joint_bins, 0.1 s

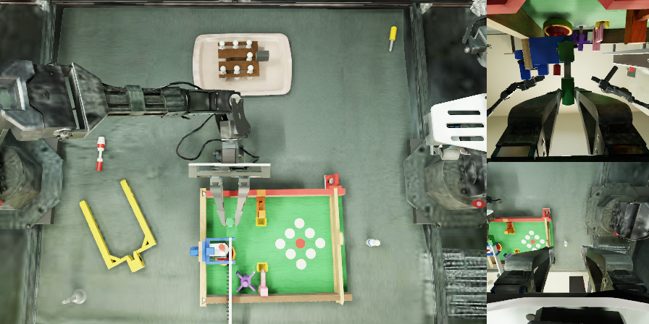R joints -2 -32 9 1 112 89, 0 -297 338, -1 0 -100, 0 -100 0, 35. L joints 15 39 -2 -71 92 -48, -87 9 116, -97 -2 -24, 1 -100 3, 14. Camera -116 -4 858, 18 -2 -98, 0 -100 2

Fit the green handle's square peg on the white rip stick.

128 128 128 128 128 128 180 128 129 128 128 128 129 0
